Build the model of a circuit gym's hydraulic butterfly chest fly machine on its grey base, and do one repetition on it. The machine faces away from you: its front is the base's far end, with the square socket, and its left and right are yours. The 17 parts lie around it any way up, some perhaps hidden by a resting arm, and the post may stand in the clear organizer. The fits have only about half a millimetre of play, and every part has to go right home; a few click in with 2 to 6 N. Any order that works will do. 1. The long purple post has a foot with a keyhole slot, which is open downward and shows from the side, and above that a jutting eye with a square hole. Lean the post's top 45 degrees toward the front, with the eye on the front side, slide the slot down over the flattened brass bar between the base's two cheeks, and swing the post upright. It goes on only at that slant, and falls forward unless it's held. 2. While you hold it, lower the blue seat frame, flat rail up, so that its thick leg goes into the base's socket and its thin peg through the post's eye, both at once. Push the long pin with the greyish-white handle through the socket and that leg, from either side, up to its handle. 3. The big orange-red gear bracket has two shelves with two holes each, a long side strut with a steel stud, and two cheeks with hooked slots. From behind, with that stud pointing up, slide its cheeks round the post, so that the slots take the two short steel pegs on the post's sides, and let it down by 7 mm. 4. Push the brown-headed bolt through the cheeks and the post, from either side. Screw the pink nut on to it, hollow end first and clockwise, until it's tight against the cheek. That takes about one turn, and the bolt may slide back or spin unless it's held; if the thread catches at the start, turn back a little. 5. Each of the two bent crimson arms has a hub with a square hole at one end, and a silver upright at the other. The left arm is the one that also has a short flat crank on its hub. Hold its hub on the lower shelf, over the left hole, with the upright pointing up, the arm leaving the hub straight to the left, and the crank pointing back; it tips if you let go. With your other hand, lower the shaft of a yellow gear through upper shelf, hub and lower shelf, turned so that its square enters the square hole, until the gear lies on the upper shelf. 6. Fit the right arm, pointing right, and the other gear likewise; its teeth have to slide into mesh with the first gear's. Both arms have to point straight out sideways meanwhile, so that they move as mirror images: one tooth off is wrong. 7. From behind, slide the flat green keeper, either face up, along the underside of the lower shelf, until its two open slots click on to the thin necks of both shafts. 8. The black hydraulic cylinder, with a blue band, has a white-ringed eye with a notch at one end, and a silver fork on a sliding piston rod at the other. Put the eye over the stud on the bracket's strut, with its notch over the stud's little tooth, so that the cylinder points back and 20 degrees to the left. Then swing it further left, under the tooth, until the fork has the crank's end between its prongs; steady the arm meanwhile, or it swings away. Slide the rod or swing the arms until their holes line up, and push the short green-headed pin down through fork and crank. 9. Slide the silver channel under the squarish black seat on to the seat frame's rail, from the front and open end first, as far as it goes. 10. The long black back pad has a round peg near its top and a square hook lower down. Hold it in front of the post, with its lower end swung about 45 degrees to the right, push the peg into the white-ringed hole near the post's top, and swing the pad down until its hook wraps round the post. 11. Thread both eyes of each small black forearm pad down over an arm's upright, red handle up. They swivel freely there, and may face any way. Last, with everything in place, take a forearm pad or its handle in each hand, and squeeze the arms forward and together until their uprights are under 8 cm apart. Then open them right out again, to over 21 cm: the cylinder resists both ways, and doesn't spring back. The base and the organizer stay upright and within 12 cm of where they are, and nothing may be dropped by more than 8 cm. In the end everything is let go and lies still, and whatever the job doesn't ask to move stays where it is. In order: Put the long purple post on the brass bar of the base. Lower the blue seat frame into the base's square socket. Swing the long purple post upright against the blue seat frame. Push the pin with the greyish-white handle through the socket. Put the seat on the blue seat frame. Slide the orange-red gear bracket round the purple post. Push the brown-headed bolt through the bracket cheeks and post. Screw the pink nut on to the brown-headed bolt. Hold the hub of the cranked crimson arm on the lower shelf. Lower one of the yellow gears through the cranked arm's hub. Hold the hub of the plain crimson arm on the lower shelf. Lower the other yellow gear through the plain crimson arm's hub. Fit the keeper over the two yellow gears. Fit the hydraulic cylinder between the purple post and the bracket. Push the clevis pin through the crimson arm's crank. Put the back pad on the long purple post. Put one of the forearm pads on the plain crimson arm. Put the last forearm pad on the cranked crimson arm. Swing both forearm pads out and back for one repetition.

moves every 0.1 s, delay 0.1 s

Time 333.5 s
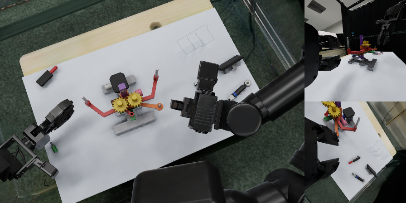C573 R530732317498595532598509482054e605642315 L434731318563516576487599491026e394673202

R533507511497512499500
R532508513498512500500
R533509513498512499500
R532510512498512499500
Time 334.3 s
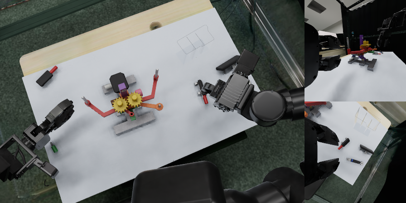C573 R556740327509597524586505449054e627651299 L434731318563516576487599491026e394673202

R526511511499512499500
R523510509499510498500
R516507506499507499500
R513507504499506499500
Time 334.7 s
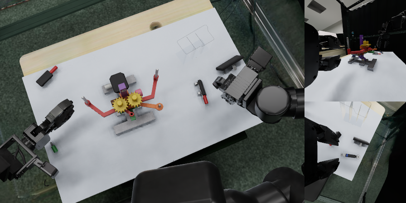C573 R565743331514597522578503438054e631654295 L434731318563516576487599491026e394673202

R512507504499506499500
R511506504499506499500
R509505503500505499500
R507504502500504500500
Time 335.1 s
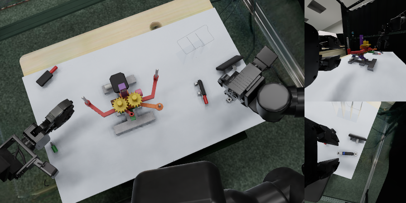C573 R569745333516597519573501431054e632655294 L434731318563516576487599491026e394673202

R506504501499503500500
R506504502499503499500e498496502
R504503502e498495503
R504501503501502500500
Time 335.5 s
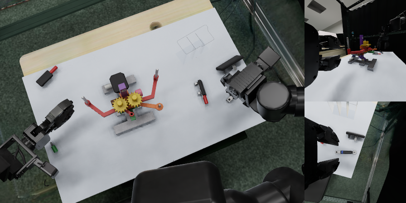C573 R572747333518597518569500428054e632655294 L434731318563516576487599491026e394673202

R505502502500503500500
R503502501
hold
hold
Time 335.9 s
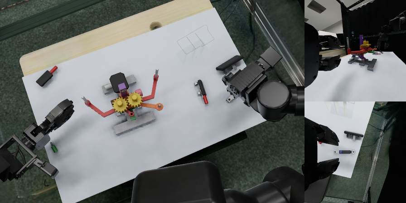C573 R573748334518597517567501426054e632654294 L434731318563516576487599491026e394673202

hold
hold
R502508502500500500478
R503515503500500500478
R504517501499500499483
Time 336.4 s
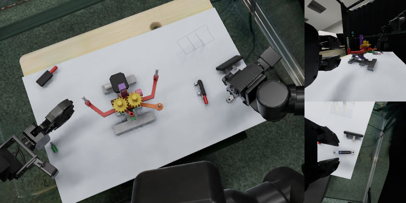C573 R573750335518597518567501426044e631654295 L434731318563516576487599491026e394673202

R504514501499500499494
R503508501
R502506500
R502507500
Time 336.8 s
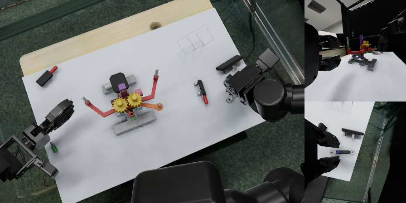C573 R574754336519597517567500426033e629654297 L434731318563516576487599491026e394673202

R502507500
R501504500
R501504500
R501505501
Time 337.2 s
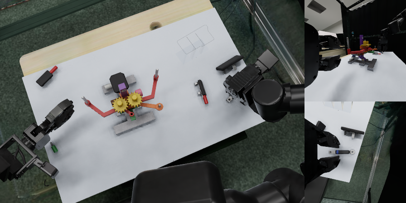C573 R575757336519597517567500426033e629654298 L434731318563516576487599491026e394673202

R502506500
R502505501e501505499
R501503500500500500467
R500501499500500500467
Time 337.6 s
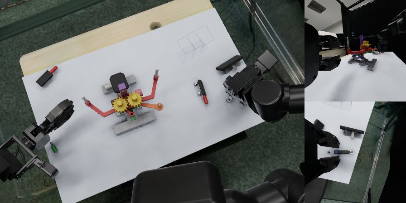C573 R575759336519597517567500426028e629655298 L434731318563516576487599491026e394673202

R500500499500500500477
R500500499500500500484
R500500499500500500484
R500500499500500500484
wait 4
R500482500 L505479494501502500515
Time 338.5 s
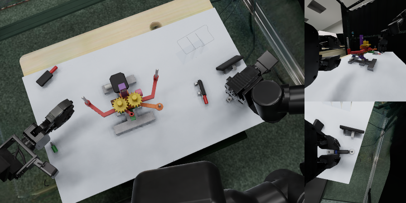C573 R575759336519597518567500426017e629655297 L434731318563516576487599491026e393672201

R500465500 L510457489501505501515
R490469502500495502490 L513451495502505501512
R484480501499490503490 L515458502502504501505
R484484500498488503490 L517465502501504500500
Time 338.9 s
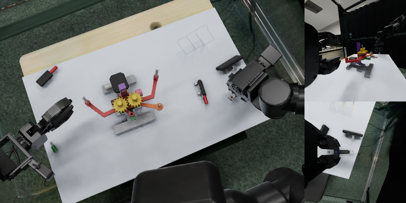C573 R574749335518597517571499429017e633656292 L438718315567516572485599492040e393668197

R490489501499493502490 L510477502
R490489502500493501490 L511478503501502501500
R486487500499490502490 L517474504500503502500
R483484501499488503490 L520465506502504501500
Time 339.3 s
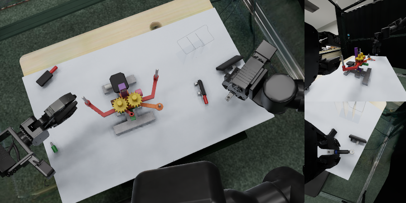C573 R569744334513598516580499439017e634656291 L444708316569517570484598492041e392666196

R490489502500493501490 L513478504501503501500
R489489502500493501490 L515480505501503501500
R484486500499490502490 L521476508501504501500
R481482501499489502490 L525469510502505502500
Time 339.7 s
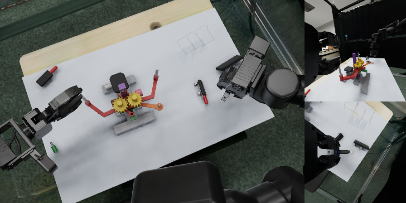C573 R563740334508598516587500451017e634655291 L450699318572518567482598493041e392664198

R488488502500493501490 L515480506501503501500
R483485502500490502490 L520480509501504502500
R474479499499484503490 L530477514501506504500
R470474502501483504490 L525477512503506502500e501505521
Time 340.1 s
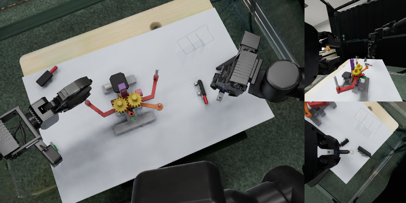C573 R556734332503599514594502465017e632652294 L459691322575520563478597494041e392664203

R471475502501484504490 L512487506502503501500e501505511
R480483502501489502490 L503497503
R480483503501489502490 L502498501
R474480499500486503490
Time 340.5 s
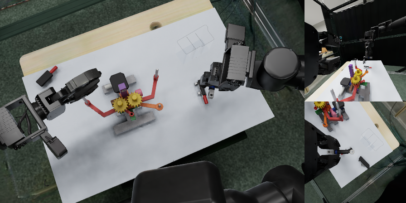C573 R545726332496599514599506485017e628646298 L463686324577520560476597497041e392665208

R479483502502489503490
R479483502502489503490
R473481500501486503490
R478483502501489502490
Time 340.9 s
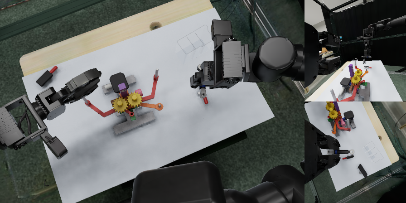C573 R536719331490599513599510504017e623640302 L463686324577520560476597497041e392665208

R478484501502489502490
R472481500502486503490
R478484500502489503490e488496509
R477485501502490503490
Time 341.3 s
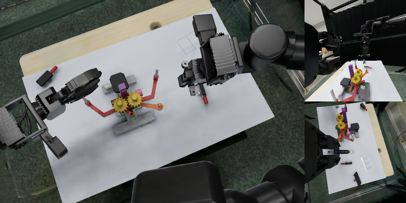C573 R526712331484598513597513522018e617635306 L464686325577520560476597497041e392665208

R472483499502486503490
R477485500501489503490
R478486500502489503490e486498509
R472484498503486503490
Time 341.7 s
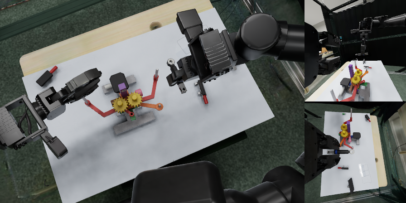C573 R516707330478597512591516538018e611633309 L464686325577520560476597497041e392665208

R478486500502490503490
R478487501502489503490
R472485500504485503490
R479488500503490502490
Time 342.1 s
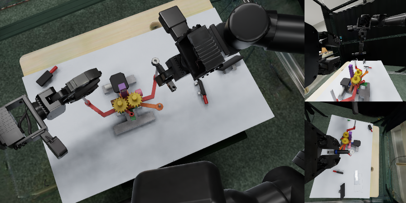C573 R506701329472595511582518555018e604630312 L464686325577520560476597497041e392665208

R480489500503490503490
R473487499504485504490
R468484498505483505490
R470486500505485504490
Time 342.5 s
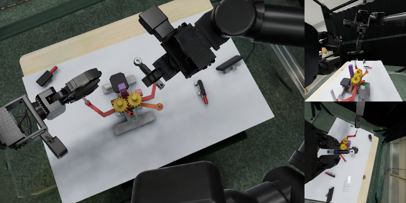C573 R497697328467594510570518569018e597627314 L464686325577520560476597497041e392665208

R482491500503491502490
R485493500503491503490
R484494500503490503490
R483494498503491502490
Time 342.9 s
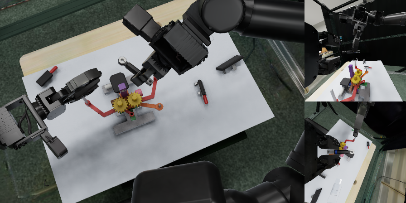C573 R487693328460591509555516582018e590626316 L464686325577520560476597497041e392665208

R489495499502494502490
R491496499501494502490
R491497500502494502490
R491497499502495502490
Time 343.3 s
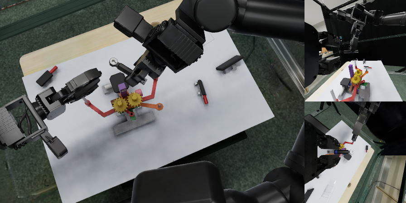C573 R483692328456590508546514588018e586626317 L464686325577520560476597498041e392665208

R493498499502496501490
R494498499501496501490
R494498498501496501490
R496498500
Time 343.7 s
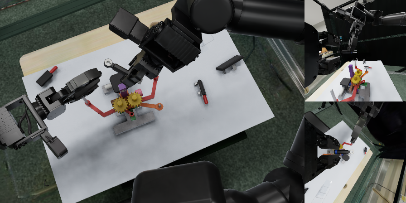C573 R480691328454589508540513591018e584627318 L464686325577520560476597498041e392665208

R496498499501498501490
R496498500501497501490
R498499498
hold
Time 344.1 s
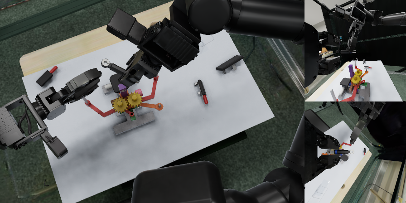C573 R479691328453588507537512592018e583627318 L464686325577520560476597498041e392665208

hold
hold
L507502506500500500490
L513504510500500500490
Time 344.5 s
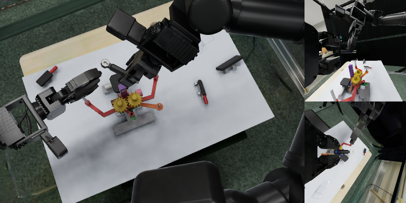C573 R478690328453588507537512592018e583627318 L464686325577520560476597498040e392665209

L515505509500501500493
L511505508
L506504505
L504504504
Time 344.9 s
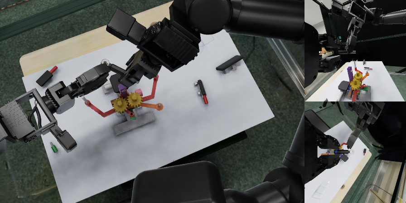C573 R478690328453588507537512592018e583627318 L469686329578520560477597498032e393666213

L505504504
L506504504
L505504504
L505504504
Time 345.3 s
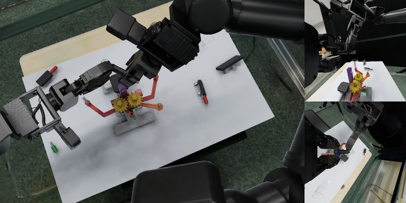C573 R478690328453588507537512592018e583627318 L471687330578520560477597498032e393667215

L505504504
L502503502499500501467
L500503500499500501467
L500501500500500500478
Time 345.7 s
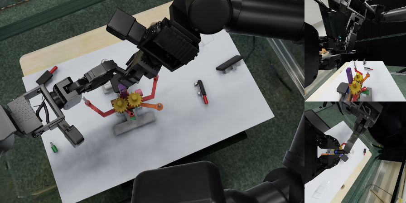C573 R478690328453588507537512592018e583627318 L473688332578521560476597498020e393667217

L500501500500500500483
L500500500500500500483
L500500500500500500483
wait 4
R500500500500500500514
R500500500500500500511
R500500500500500500509
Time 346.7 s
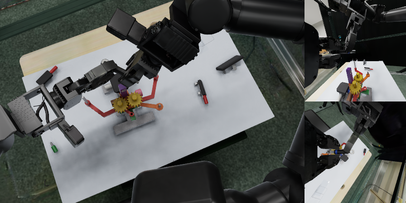C573 R478690328453588507537512592022e583627318 L473688332578521560476597498017e393667217

hold
hold
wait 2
R504491499
R509482498
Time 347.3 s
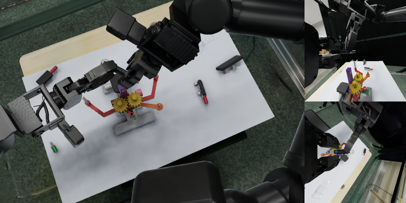C573 R479690327453588507536512592027e584627318 L473688332578521560476597498017e393667217

R512477501
R511477501
R507485501
R503494502
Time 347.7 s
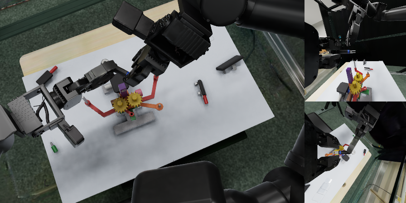C573 R483682327453588507536513592027e586624316 L473688332578521560476597498017e393667217

R501499502
hold
hold
hold
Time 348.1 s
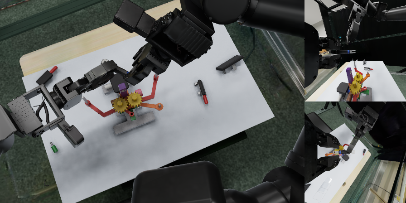C573 R483681327453588507536512592027e587624316 L473688332578521560476597498017e393667217

hold
R500501502499497506515 L501500500504503506490
R499503503499493513515 L501499499508506512490
R500505501498491515511 L501496500510507514490
R497505497497489515500 L501495501511508514490
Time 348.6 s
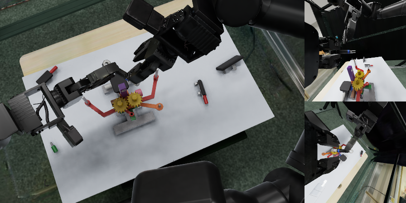C573 R483681329445583505531515594038e592628317 L473689331578525557467594504017e394666218

R497504499498488514500 L501496501511508514490
R498504499499488513500 L501496501511508513490
R498504499500487512500 L501495501511509513490
R499505500501486512500 L501496501511509513490
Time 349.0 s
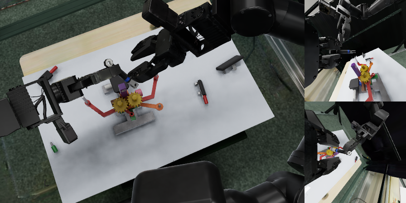C573 R482683330429570492511521597042e601640317 L474688331579533552451584523017e394664222

R499505500502486510500 L501495501511510513490
R499506500503485508500 L501495501511510513490
R498505500504484506500 L501495502511510512490
R500507502504484504500 L501496501510510512490
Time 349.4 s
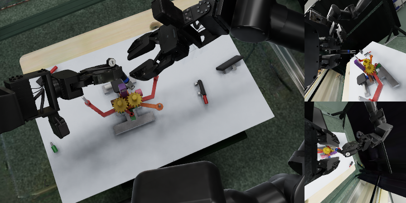C573 R481684330423559476482516597042e605647316 L475687330579541545440566545018e395660228

R499507503505484501500 L501496501510511512490
R499507504505485499500 L501495501511511510490
R499503502503491499500 L500497502507506506490
R499501502 L501498500506506507490
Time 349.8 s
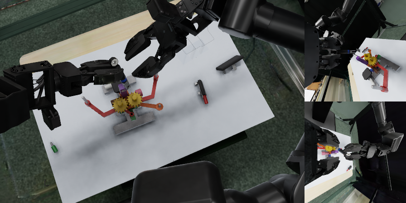C573 R481687331429560464461509592042e602649318 L475687330579548539439549562018e397657232

L502497499509510510490
L503496500511512511490
L502497500510513510490
L502498500510513510490
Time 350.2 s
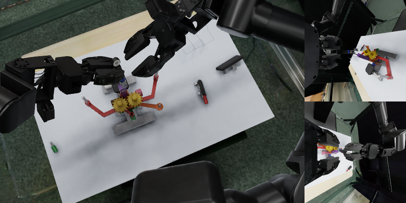C573 R481687332429561463460509591042e601648318 L476686330577554534444532576018e398654234

L502499501510513510490
L502498500510513509490
L502498500510513509490
L501499500506508505490
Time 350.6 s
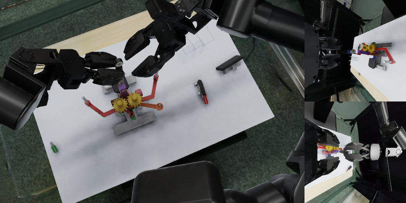C573 R481687332429561463460509591042e601648318 L477685330575560527457513589017e399652236

L501500501502502502490e501504502
hold
hold
hold
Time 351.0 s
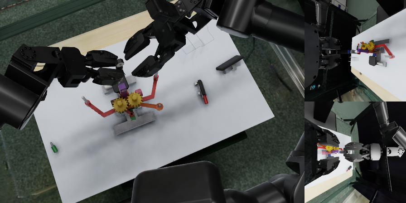C573 R481687332429561463460509591042e601648318 L477685330574562526461509592018e399652237

hold
hold
R494505497500500500490
R488510495501500500490
R488511493500500500493
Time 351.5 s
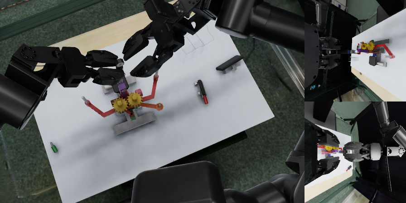C573 R479688331429561464461508592038e600649318 L477685330574562526461509592018e399652237

R490509494
R494506496
R495505497
R495504497
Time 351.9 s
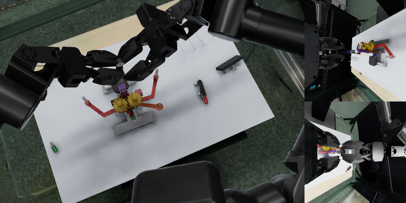C573 R475691329429561464460508591033e598650319 L477685330574562526461509592018e399652237

R495505496
R498503498
R498503498
R496503497
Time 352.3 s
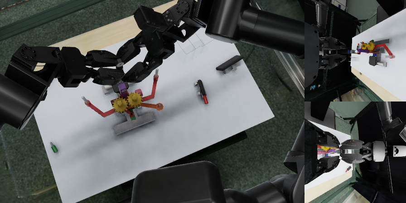C573 R474692329429561464461508592033e597650320 L477685330574562526461509592018e399652237

R495504497
R496504497
R498503498500500500467
R500501499500500500467
